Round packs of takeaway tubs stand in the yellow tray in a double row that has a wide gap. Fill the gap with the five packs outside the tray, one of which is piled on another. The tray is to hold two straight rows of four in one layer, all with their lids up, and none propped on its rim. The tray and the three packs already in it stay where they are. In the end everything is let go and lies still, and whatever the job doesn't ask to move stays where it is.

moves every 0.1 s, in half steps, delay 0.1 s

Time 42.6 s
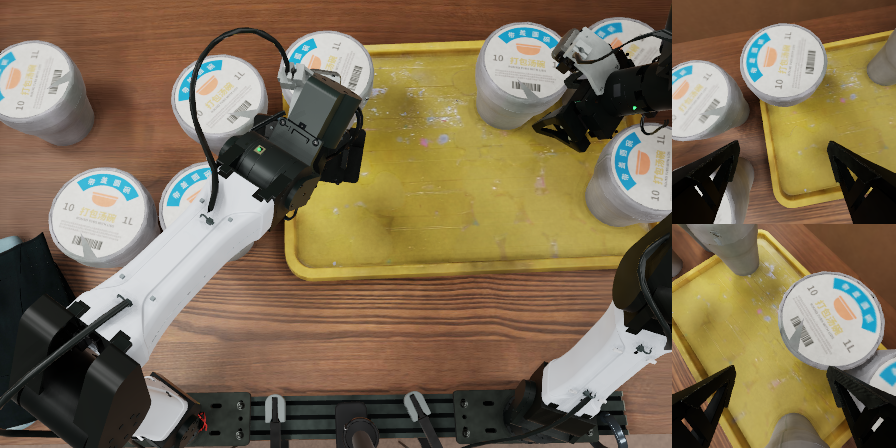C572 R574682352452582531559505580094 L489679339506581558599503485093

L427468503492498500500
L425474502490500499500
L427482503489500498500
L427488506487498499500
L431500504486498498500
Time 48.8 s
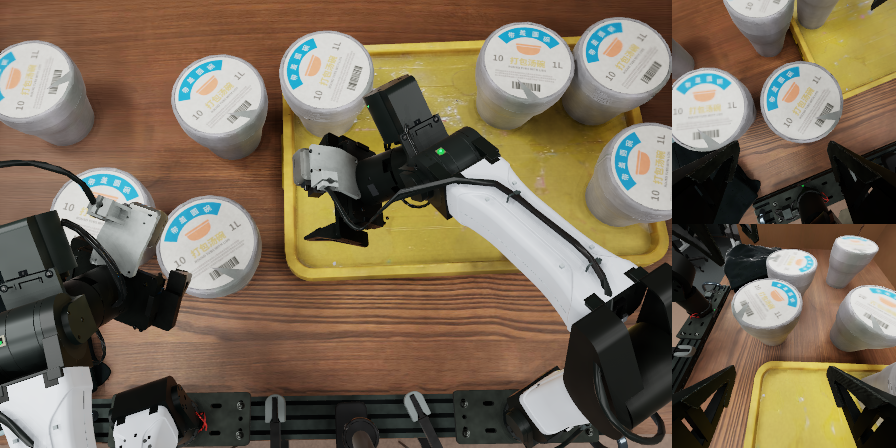C572 R487681314422562493492500600094 L441677292520585548593499463093

R464514480496494504500 L513518480515528498500
R465516482494494503500 L512520481514524499500
R471516481496496502500 L512516484511520500500
R475510485 L511508488510516498500
R480510487496498502500 L511506494508512497500
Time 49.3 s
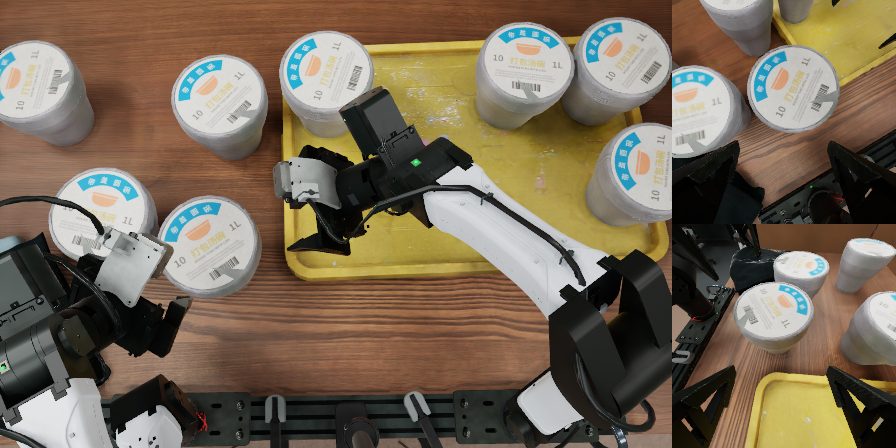C572 R481684312421560490488501599094 L441682287526583550588502452093

R483512489 L511508497507508498500
R484516491497498500500 L510510498507506498500
R483516489 L506510500507504498500
R483514489 L506508500507504498500
R487510491 L504502501506502500500
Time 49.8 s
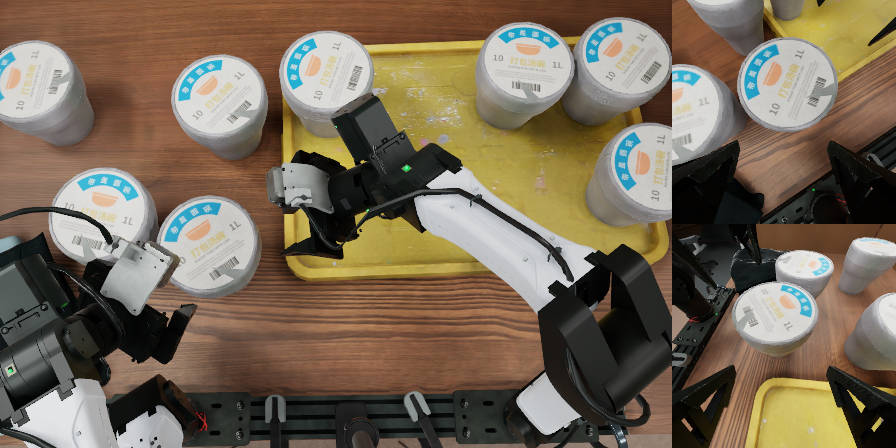C572 R479686311420559489487501599094 L442685286528582550585502448093

R491506492 L506496503
R493504493 L506494503
R493502493 L504494501
R491502495 L504494501
R491502495 L504494501
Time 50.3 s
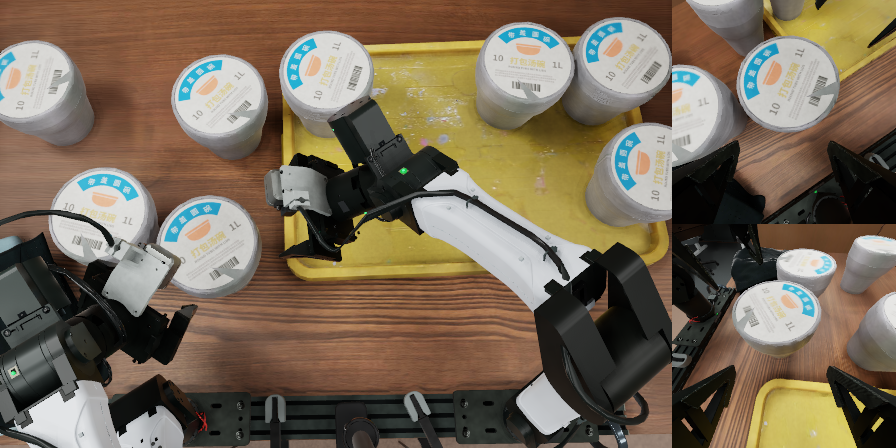C572 R478687310420559488486502599094 L442686287528581551585504448093

R496502496 L504494501
L504496501
L504496501
hold
hold
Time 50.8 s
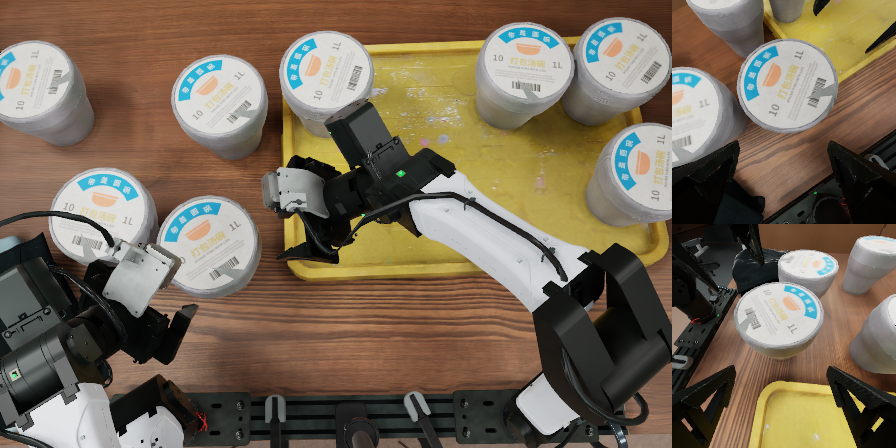C572 R477687309420559488486502599094 L442685287528581552585504448093

hold
hold
R490526491 L500528497
R479552481 L501556493
R478574477 L507580498
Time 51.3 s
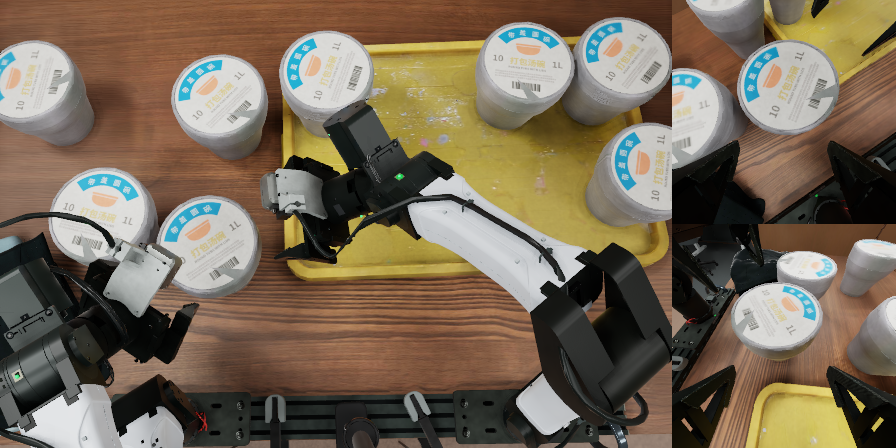C572 R476688309419558489486499599094 L442687287528580553585504448093

R480580484493500496500 L510582507
R481556494494502497500 L513562512
R480536495 L512544511491496498500
R476514497 L509524514493494499500
R473506497 L508518515490492499500
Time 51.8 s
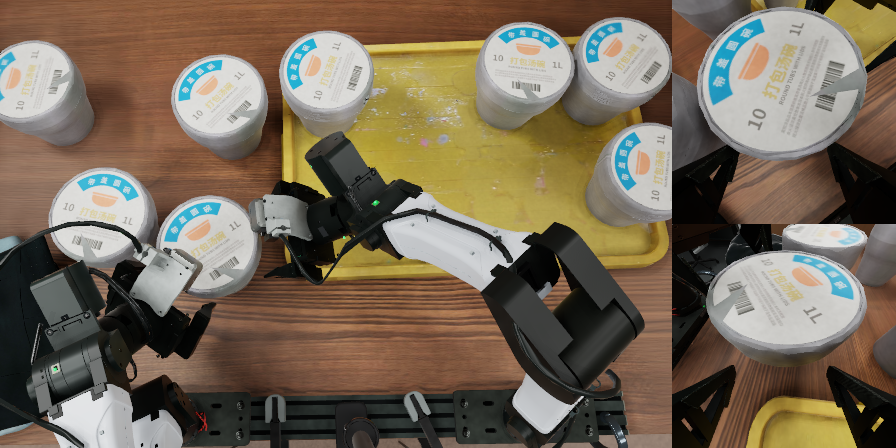C572 R471701306420559487485501599094 L445699290530578554583506445093

R471498490499500499500 L516514512490494496500
R467488486499498501500 L522512509491494495500
R465482479500494506500 L523508505494498492500
R463476472498488509500 L521506503495500490500
R466474469498484511500 L520504502498502490500
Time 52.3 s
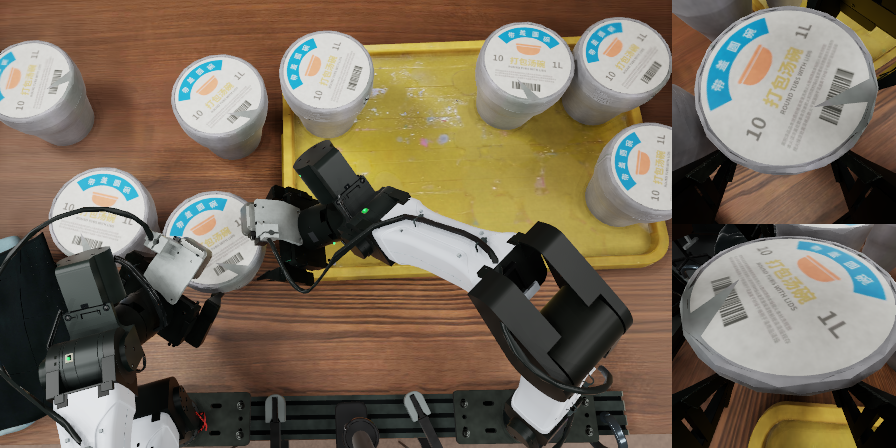C572 R469704306422562491490502599094 L448699293528580554585506447093

R468472467496484513500 L518504501498504490500
R466452469499482516500 L517490505502506491500
R466434469501482517500 L516474509504508493500
R471408473502482518500 L517452511505508494500
R475384477504484520500 L517430511505508494500
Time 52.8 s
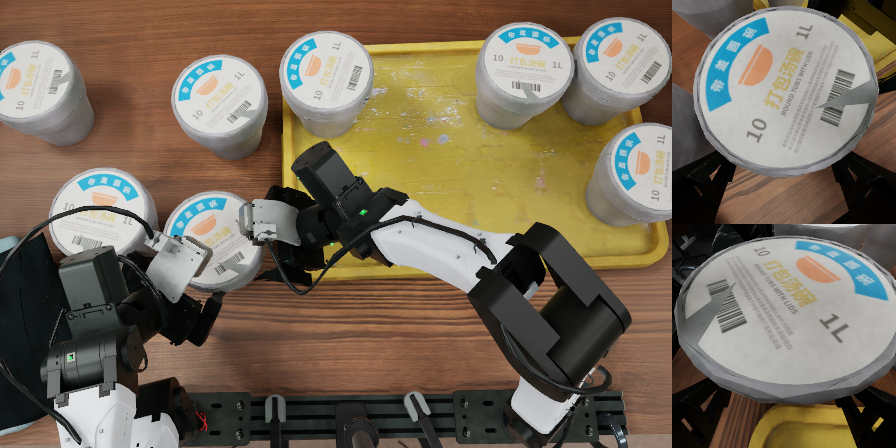C572 R469704306423563491490503600094 L448699293528580553585504448093

R481368485507486522500 L523414519510508495500
R486354498512488528500 L524408527513508495500
R487364499514488529500 L524426527513508495500
R486378498512486528500 L522444523511506494500
R481396494511484526500 L518462516508506494500
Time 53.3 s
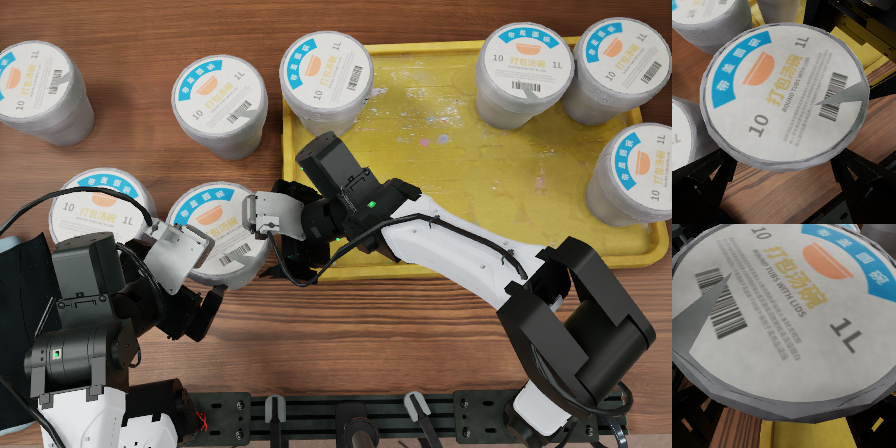C572 R471697306424564491493505600094 L451689294530580552584504446093

R476404491511482526500 L513468515507504495500
R476404491512482528500 L511470515508504497500
R474404490512482528500 L509470514508504497500
R474404490512482528500 L509470514508506497500
R474404490512482528500 L509470514508506497500
